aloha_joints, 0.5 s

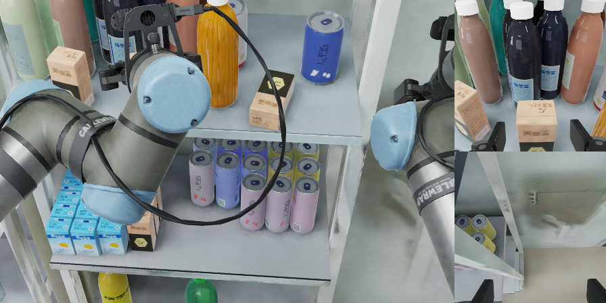R joints -73 -54 -111 -78 82 16, 375 -342 442, 50 -1 -87, -2 -100 0, 88. L joints -125 -56 -110 -60 134 -36, 318 122 559, 82 28 -50, 32 -95 0, 66. Camera -419 -55 1145, 69 5 -72, 7 -100 0
[-2.176, -0.980, -1.925, -1.046, 2.343, -0.629, 0.76, -1.275, -0.943, -1.932, -1.358, 1.439, 0.281, 1.00]

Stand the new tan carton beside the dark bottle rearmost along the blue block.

[-2.098, -0.980, -1.976, -0.937, 2.280, -0.545, 0.75, -1.275, -0.943, -1.932, -1.358, 1.439, 0.281, 1.00]
